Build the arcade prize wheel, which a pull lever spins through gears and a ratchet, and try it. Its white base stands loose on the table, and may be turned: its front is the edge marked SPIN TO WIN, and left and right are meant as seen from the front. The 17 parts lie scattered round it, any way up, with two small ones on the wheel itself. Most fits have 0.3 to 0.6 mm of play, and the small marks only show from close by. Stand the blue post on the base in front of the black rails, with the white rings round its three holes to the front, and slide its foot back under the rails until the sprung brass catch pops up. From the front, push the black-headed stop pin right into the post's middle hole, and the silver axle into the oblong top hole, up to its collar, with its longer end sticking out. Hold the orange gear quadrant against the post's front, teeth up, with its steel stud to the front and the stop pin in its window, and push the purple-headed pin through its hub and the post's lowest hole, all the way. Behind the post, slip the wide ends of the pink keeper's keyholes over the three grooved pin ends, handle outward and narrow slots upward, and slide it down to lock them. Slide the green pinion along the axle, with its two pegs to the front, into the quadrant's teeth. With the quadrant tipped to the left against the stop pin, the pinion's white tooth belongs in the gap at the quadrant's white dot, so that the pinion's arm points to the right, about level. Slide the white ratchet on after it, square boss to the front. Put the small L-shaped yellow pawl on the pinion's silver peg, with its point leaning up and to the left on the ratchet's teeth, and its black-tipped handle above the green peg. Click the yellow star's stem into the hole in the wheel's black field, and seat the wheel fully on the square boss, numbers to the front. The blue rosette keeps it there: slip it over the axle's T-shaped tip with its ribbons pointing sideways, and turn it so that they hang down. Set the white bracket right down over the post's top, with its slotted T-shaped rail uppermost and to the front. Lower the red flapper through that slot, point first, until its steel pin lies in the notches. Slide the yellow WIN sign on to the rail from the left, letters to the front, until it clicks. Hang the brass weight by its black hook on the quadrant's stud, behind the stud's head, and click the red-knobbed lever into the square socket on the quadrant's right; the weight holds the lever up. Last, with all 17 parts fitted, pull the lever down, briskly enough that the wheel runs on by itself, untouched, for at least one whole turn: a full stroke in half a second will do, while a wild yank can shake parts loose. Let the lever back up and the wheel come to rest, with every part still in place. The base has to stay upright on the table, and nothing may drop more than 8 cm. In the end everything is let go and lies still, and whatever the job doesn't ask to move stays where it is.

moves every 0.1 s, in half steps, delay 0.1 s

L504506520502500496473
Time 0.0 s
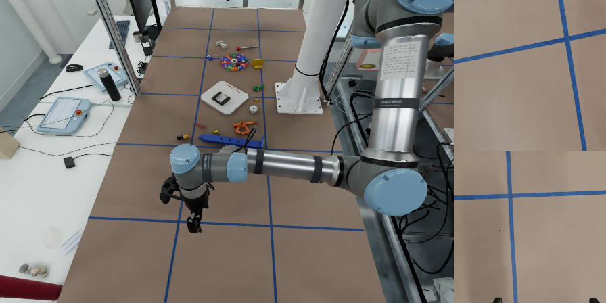C555 R508695747502600509511491599087 L481697322508598482522516596087

L508512539501502494473
L517528583503502486473
L521538620504504479490
L528550656505504471488
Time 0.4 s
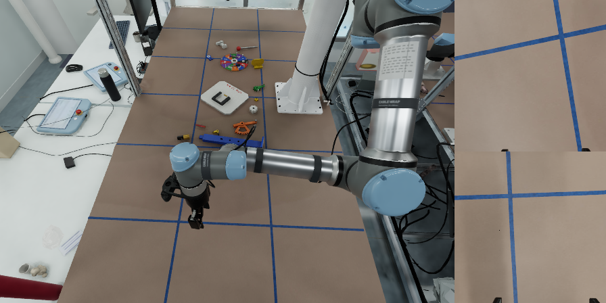C555 R508695747502600509511491599087 L482699326510598483523514596067

L533558682507504467500
L537562697504504465500
L540564705504504463500
L542566709502502464500
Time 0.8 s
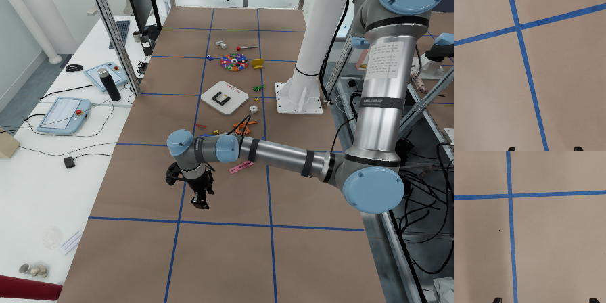C555 R508695747502600509511491599087 L485706346523596485526509596060

L542566711502502464500
L542568713500502464500
L542568713500502464500
L544568713498500464500
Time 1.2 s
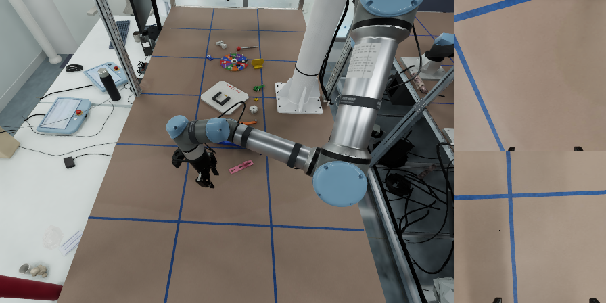C555 R508695747502600509511491599087 L490714371537592485528504596060

L544568713498500464500
L544568713496498466500
L542568713496498466500
L542568711495496468500
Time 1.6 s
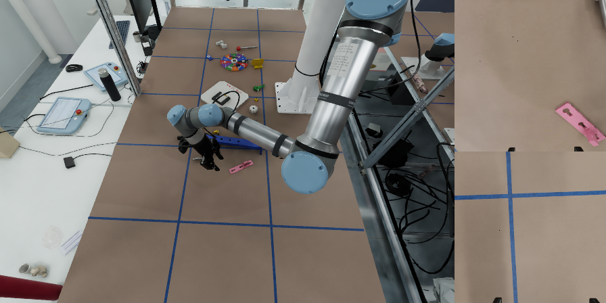C555 R508695747502600509511491599087 L495722396550585485528501596060

L542566709493496469500
L541562695493496473500
L537558683493496475500
L533548657494496479500
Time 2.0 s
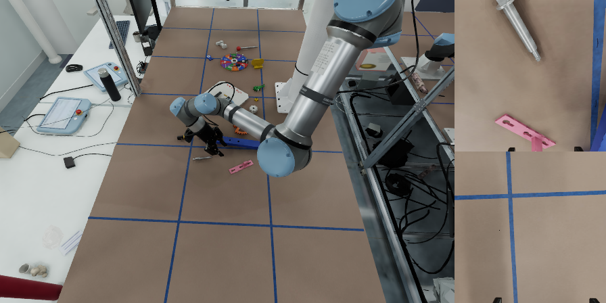C555 R508695747502600509511491599087 L500730420561578484527499596060

L528542636494496483500
L521532604495496486500
L517524581497498490500
L512516553497498494500
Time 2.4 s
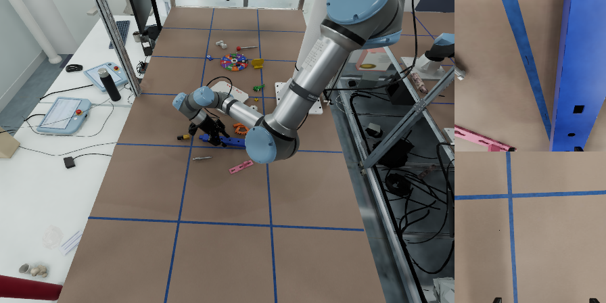C555 R508695747502600509511491599087 L503735437567572483525500597060

L508510533
L504504520
L501502510
L501500506
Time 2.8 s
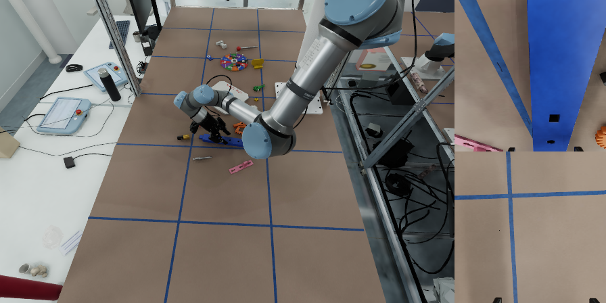C555 R508695747502600509511491599087 L504737442569571483524500597060

hold
hold
hold
hold
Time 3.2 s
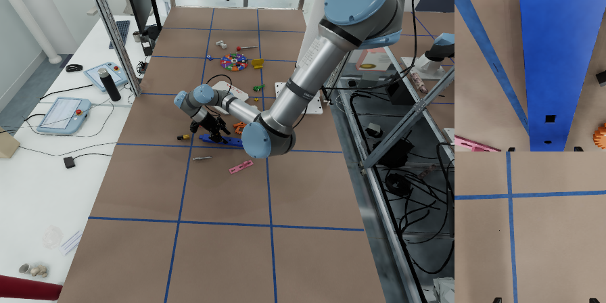C555 R508695747502600509511491599087 L505737442569571483524500597060

hold
L514506499
L530512499
L538518496
L544524493
L542528494
L537530492
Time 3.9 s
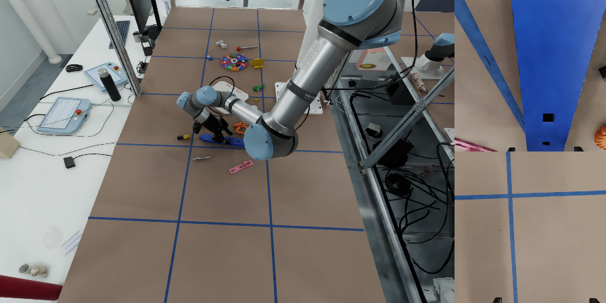C555 R508695747502600509511491599087 L508739442569571483524500597060

L531528493
L527526493
L523522494
L519520494
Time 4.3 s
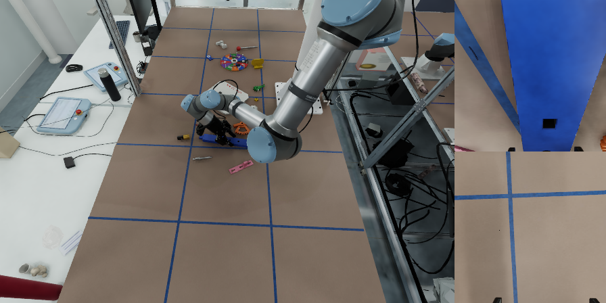C555 R508695747502600509511491599087 L512742442569571483524500597060

L514514495
L510510495
L506506497500500500460
L504502498500500500460
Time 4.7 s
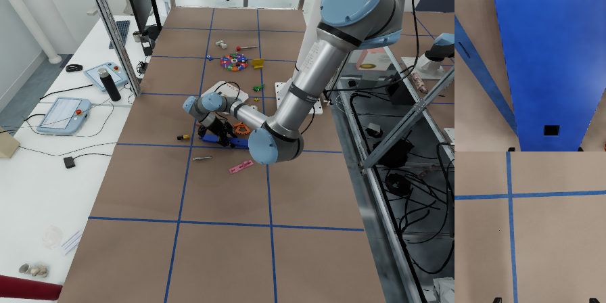C555 R508695747502600509511491599087 L514744441569571483524500597060

L502500498500500500460
hold
L500500498500500500460
L500500498500500500460
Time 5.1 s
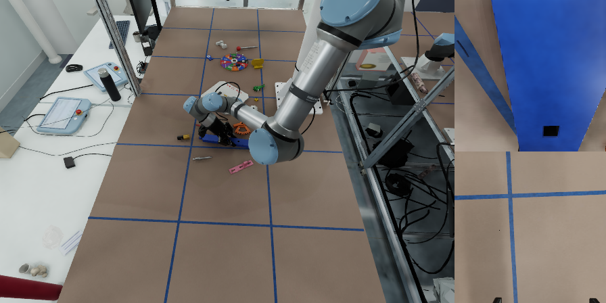C555 R508695747502600509511491599087 L514744441569571483524500597041

L500500500500500500460
L500482500500500500460
L500462500
L498438504502502500490
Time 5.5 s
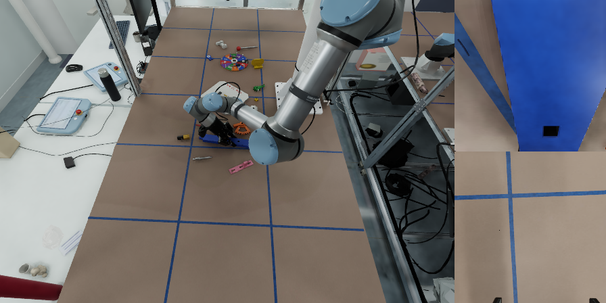C555 R508695747502600509511491599087 L515743441569570483524500597041

L497420506504502502490
L495414529515510505490
L495412551525518509490
L495414587544532516490
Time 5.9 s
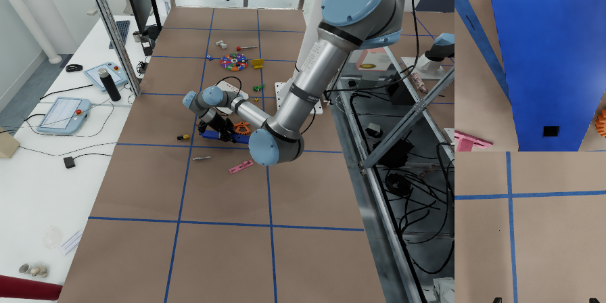C555 R508695747502600509511491599087 L515735442568571483526498597041

L494414617558542520490
L495414641569550523490
L494414657577556526490
L495414667579560528490
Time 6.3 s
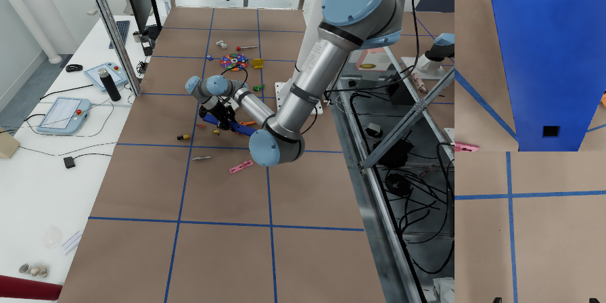C555 R508695747502600509511491599087 L514725455560579489541481589041

L498414671581562528490
L498414673582564530490
L498414675582566530490
L497414677582566532490
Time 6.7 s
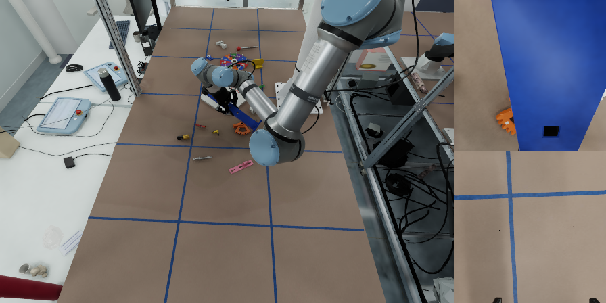C555 R508695747502600509511491599087 L513716474550587503564461565041

L497416677582568532490
L497420677582568532490
L497422677582570534490
L497430677584572533490
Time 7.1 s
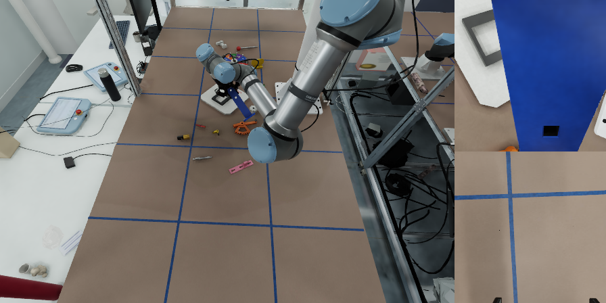C555 R508695747502600509511491599087 L512706495541589521584454530041

L495438678586574533490
L492452676588578533490
L490466674590580533490
L489486660586578529490
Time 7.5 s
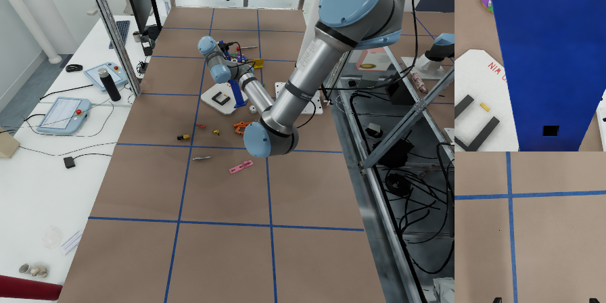C555 R508695747502600509511491599087 L511699517539583539592463487041

L487504648581576528490
L489516624571568525490
L489524604563560522490
L490536573546544515490
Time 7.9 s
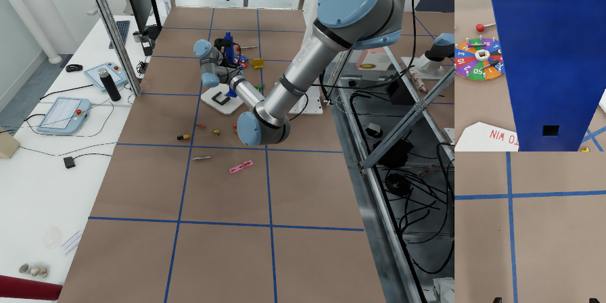C555 R508695747502600509511491599087 L510699535544572553585485450041

L489544549533532511490
L491546527521520506490
L493544511513512505490
L494532505506506501490
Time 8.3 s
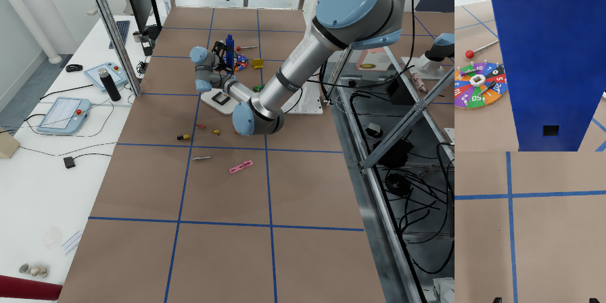C555 R508695747502600509511491599087 L508704542549566557577498436041

L498520502
L498510502
L500504504
L500500504
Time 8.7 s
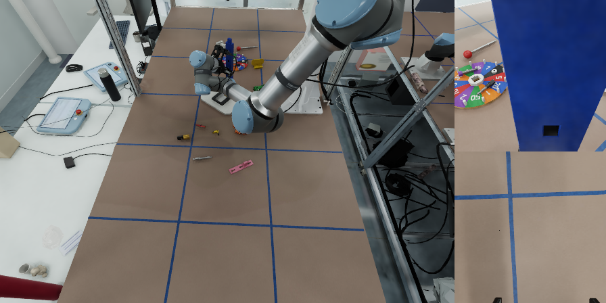C555 R508695747502600509511491599087 L508707542550565557576499435041

L500498504
L500498504
hold
hold
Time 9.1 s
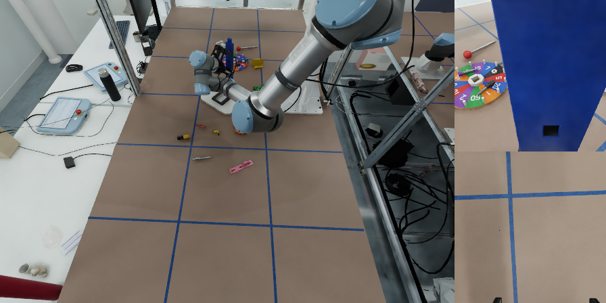C555 R508695747502600509511491599087 L508707542550565557576499435041

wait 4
L500500500502500502490
L502500500
L502504498
L500508496
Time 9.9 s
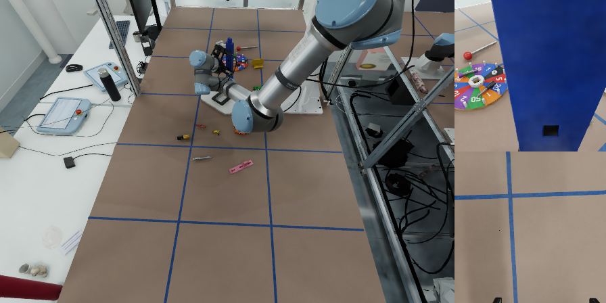C555 R508695747502600509511491599087 L508707542550565558576500435041

L500512496
L497514494
L498514496
L498510496
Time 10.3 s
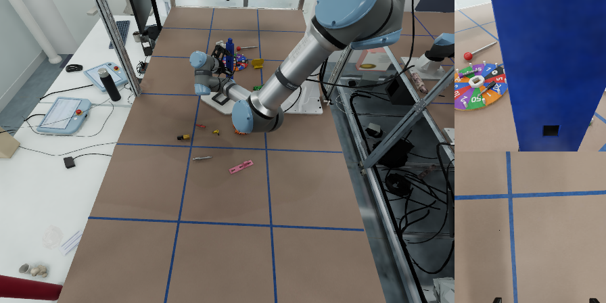C555 R508695747502600509511491599087 L508708542550565558576501434041

L497506494
L495504494
L493502493
L491502491
L491502489
L489500487
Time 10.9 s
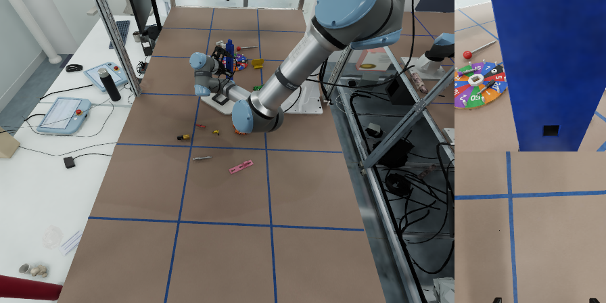C555 R508695747502600509511491599087 L508709542550565558575501434041

L487500487
L489502487
L487502487
L489502487
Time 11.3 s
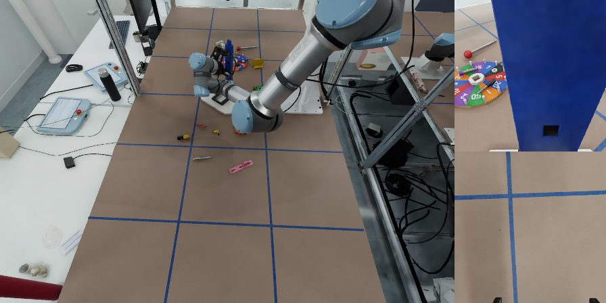C555 R508695747502600509511491599087 L507709541550565558575501434041

L489502489
L491500491
L493500493
L493500493
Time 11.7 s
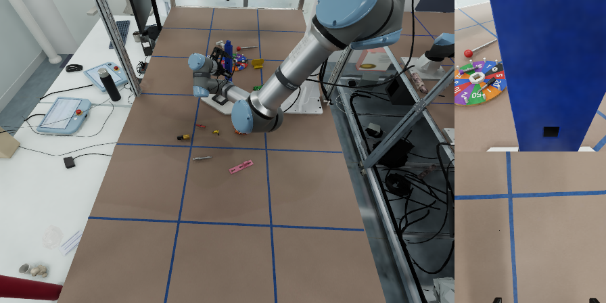C555 R508695747502600509511491599087 L506709540550565558575501434041

L495500494
L495500494
L496500496
hold
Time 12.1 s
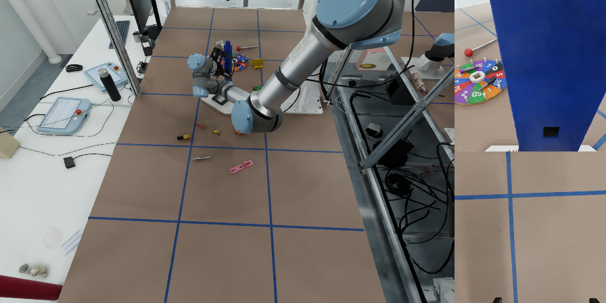C555 R508695747502600509511491599087 L506709539550565558576501435041

hold
hold
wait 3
R500504480500496500460 L502500502500500502514
R500508460500492500460 L502500502500500502511
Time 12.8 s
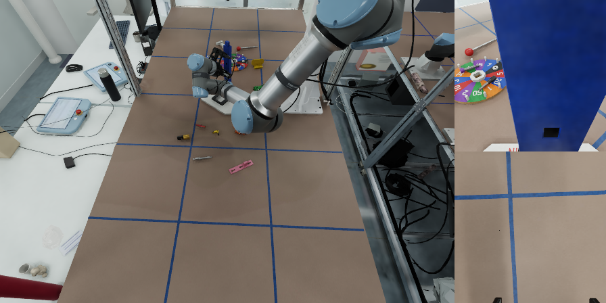C555 R508695747502600509510491599087 L505709539549565558576501435041

R501518415500482500460 L502500502500500502511
R501526379500474502490 L502500502500500500511
R504534343498468502460 L502500502500500500508
R505540318496462502460 L504502500
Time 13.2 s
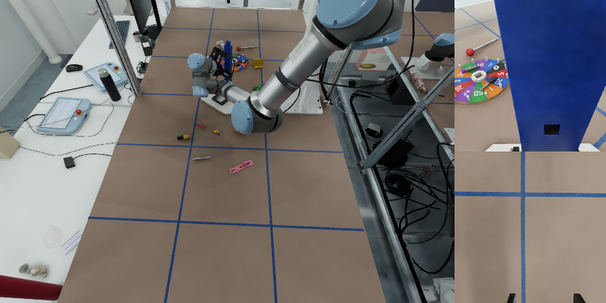C555 R508697738502600509504491600055 L505709539549565558576502435052

R505544302494460503460
R506546292492458503460
R506546288490460503460 L493492489
R506546286488460503471 L484480480
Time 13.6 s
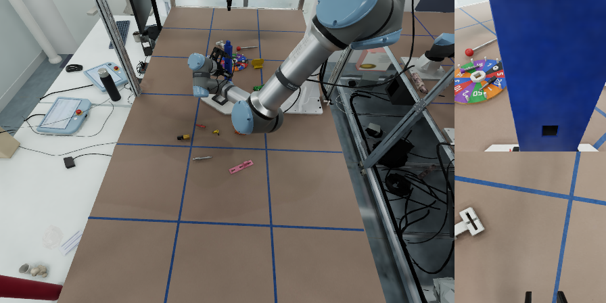C555 R508702716499600507488493599022 L506709539549565558576501435052

R506546286486462503486 L473468469
R507546284484462504493 L462456460
R507546284480464504500 L455466450498496500500
R505544282478464504500 L452480445496494500500
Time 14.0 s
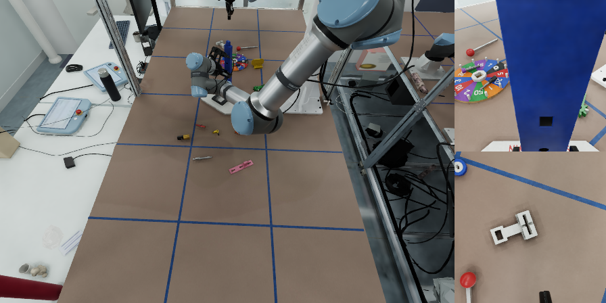C555 R509707691497600501473498596001 L503706536549565558576501435052

R505544282476466504500 L445514431492486501500
R505544282476468504500 L437546420488478501500
R507544282474470503500 L432568413484472502500
R507546282474472503500 L428582409482468502500
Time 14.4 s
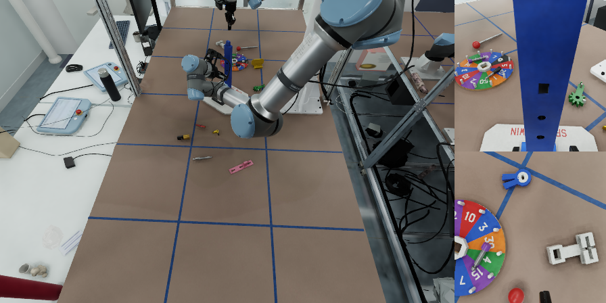C555 R509713665496600492459506591001 L498707529546567558579499438052

R507546284472474503500 L435580414482470504500
R507546284470476503500 L440574422484474504500
R507546284468476503500 L451558439488480503500
R507546282468478501500 L461546452490484501500
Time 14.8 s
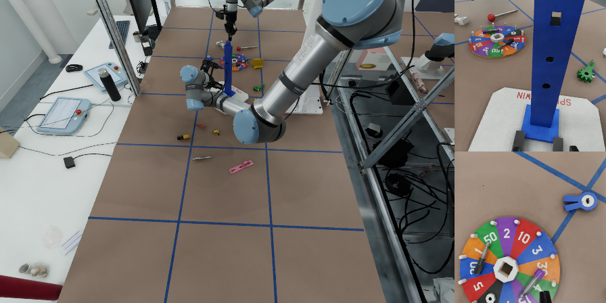C555 R509718639496598480449515585001 L490716519539571558586496448052

R507546282468480501500 L472528467494488501500
R507546282466480502500 L482516480496492500500
R507546282466482500500 L489508487
R507546282466484500500 L491502493
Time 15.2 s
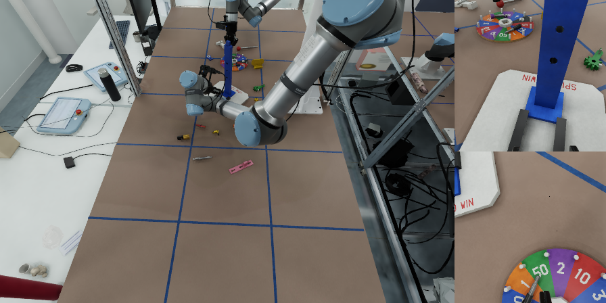C555 R510724613498594467442526577001 L487721515535573558588494453052

R507546282464484500500 L493500495
R507544282464486498500 L494498497
R507544284464486498500 L494498497
R508544286464488498500 L496498498
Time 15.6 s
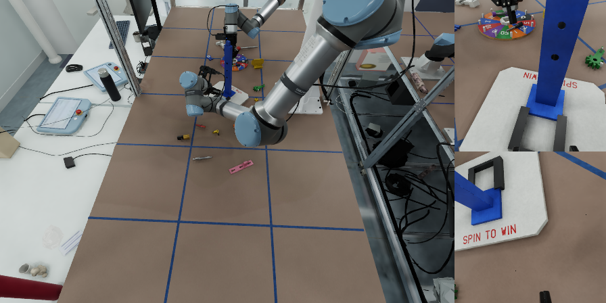C555 R510729587500588453437537568001 L487721514535574558589494454052

R507540298466488498500
R506538310468490497500
R505532337472492497500
R505528359476494497500
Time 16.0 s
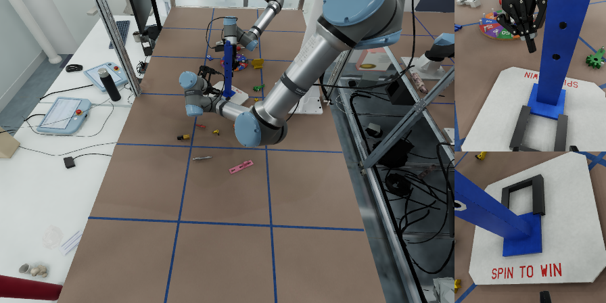C555 R511734563504580441434546559001 L486721514535574558589495454052

R500524389482496498500
R497522410488496497500
R490522429492498499500
R486520439
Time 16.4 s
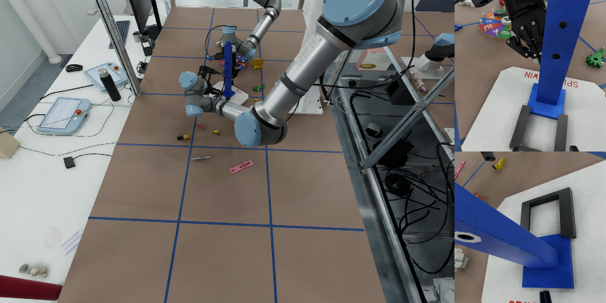C555 R511737548506575434433552553001 L486721514535574558589495454052

R480516448
R477510454
R476506458
R474504461
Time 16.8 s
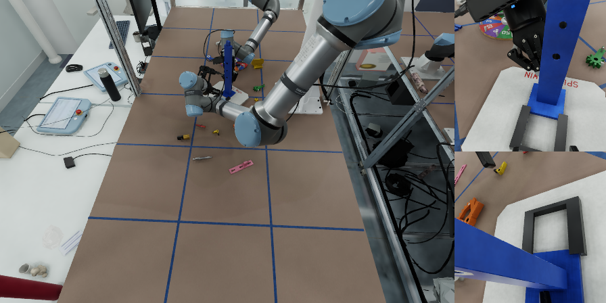C555 R509739542506574433433553552001 L486721514535574558589495454052

R472502463
R470500463
R468498465
R468498465
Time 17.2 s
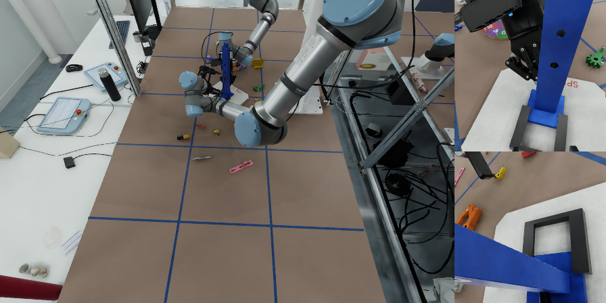C555 R506740537506574433433553552001 L486721514535574558589495454052

R468498465
R468498465
R470498467
R471498469
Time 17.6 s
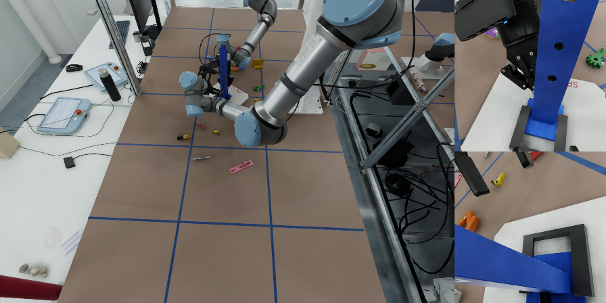C555 R502740533506574433433553552001 L486721514535574558589495454052

R475498472
R480498478
R484498484
R489498489
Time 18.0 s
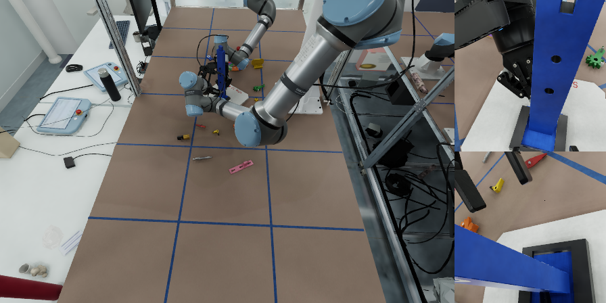C555 R499740530506574433433553552001 L486721514535574558589495454052

R493498495
R496498496
R496496496
R496496496
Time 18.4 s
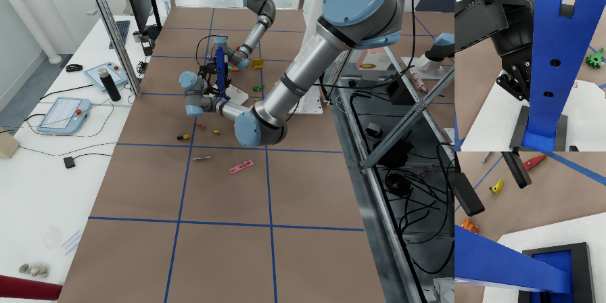C555 R499740529507574433433553552000 L486721514535574558589495454052

R496496496
R496496496
R496496496
R496496496
R496496498
R496496498
R496496498
R501488510
R504482522
R510474535
R515472547
R515472545
R514476541
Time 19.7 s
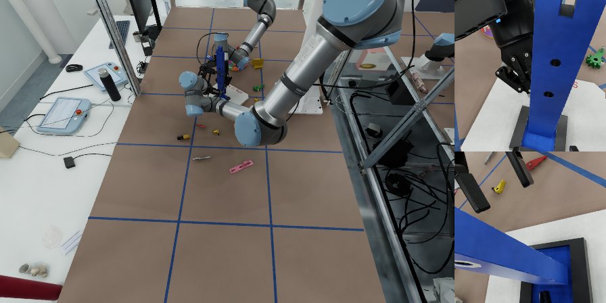C555 R500738532506574433433553552000 L486721514535574558589495454052

R509482529
R506488517
R503494510
R501496506
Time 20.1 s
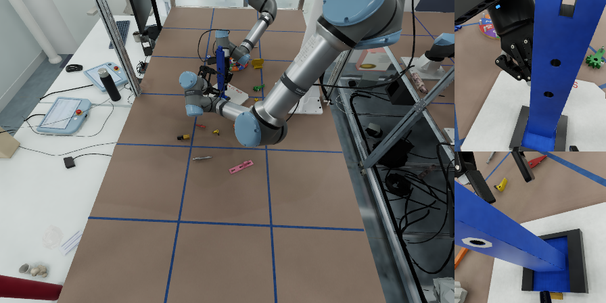C555 R501735536506574433433553552000 L486721514535574558589495454052

R500498504
hold
hold
hold
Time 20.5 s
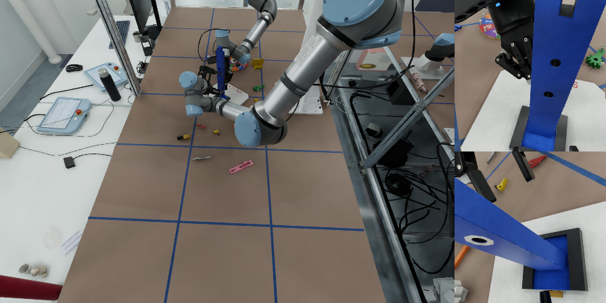C555 R502735537506574433433553552000 L486721514535574558589495454052

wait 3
R504498518504506500535
R508496535510512499535
R516492575520524498535
R523488608528534497535
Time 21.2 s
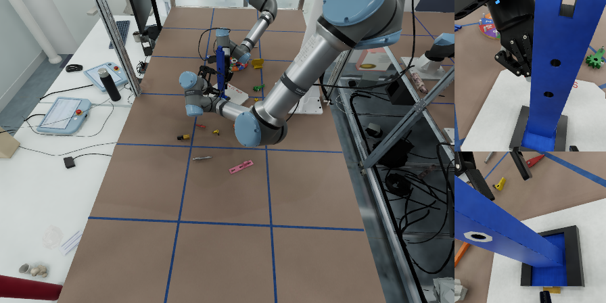C555 R502735539505575434434552555005 L486721514535574558589495454052

R533484641536542498525
R541480665542548500510
R547480680544550501500
R552480690547550503500
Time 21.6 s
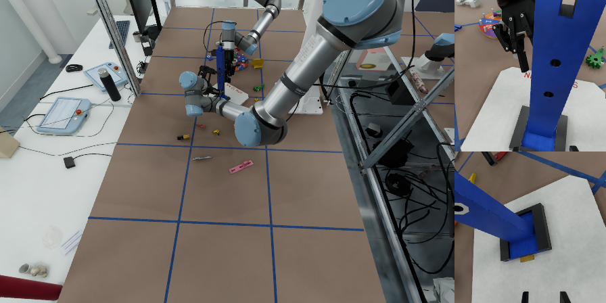C555 R505733554496583445445544571035 L486721514535574558589495454052

R558484693547546505500
R563488695547542505500
R571494694545536507500
R576502691543532510500
